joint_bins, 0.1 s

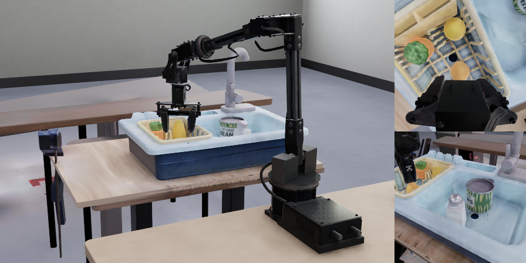R joints 22 4 14 -2 72 52, 290 120 102, -1 0 -100, -50 -86 1, 46. Camera -860 599 450, 87 -40 -28, -42 -91 0

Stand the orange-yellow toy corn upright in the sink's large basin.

127 132 132 129 122 127 228
